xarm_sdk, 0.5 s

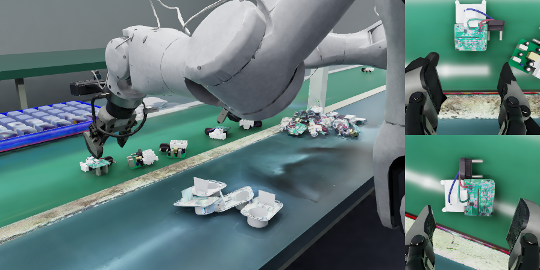R 547 -111 53, 44 26 -86, 29 -95 -13, 83. L 539 312 77, 55 0 -84, 0 -100 0, 60. Camera -154 734 355, 65 -69 -31, -73 -69 0
right.set_servo_cartesian([547.0, -111.0, 52.7, -171.2, -29.7, 12.6])
right.set_gripper_position(585)
left.set_servo_cartesian([539.2, 311.7, 77.4, 179.9, -33.3, 0.0])
left.set_gripper_position(423)

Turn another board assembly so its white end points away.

right.set_servo_cartesian([551.9, -104.1, 34.1, -171.3, -29.7, 13.0])
right.set_gripper_position(577)
left.set_servo_cartesian([539.3, 311.6, 77.5, 179.9, -33.3, 0.0])
left.set_gripper_position(429)
